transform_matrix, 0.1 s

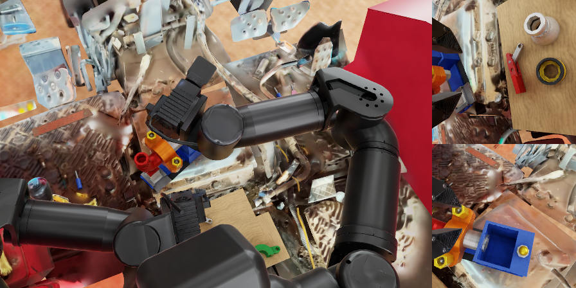R 485 -51 288, 34 14 -93, -73 -59 -35, 29. L 337 -46 212, 51 -9 -85, 18 98 0, 56. Camera 7 4 1167, 41 -16 -90, -38 -93 0
right matrix: 0.598 -0.726 0.338 0.485 -0.796 -0.589 0.142 -0.051 0.096 -0.354 -0.930 0.288; gripper: 0.029
left matrix: -0.839 0.185 0.512 0.337 0.159 0.983 -0.095 -0.046 -0.521 0.002 -0.854 0.212; gripper: 0.056

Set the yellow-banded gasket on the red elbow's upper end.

right matrix: 0.661 -0.651 0.373 0.478 -0.735 -0.661 0.150 -0.064 0.149 -0.373 -0.916 0.290
left matrix: -0.891 0.158 0.425 0.318 0.138 0.987 -0.077 -0.043 -0.432 -0.010 -0.902 0.192; gripper: 0.060
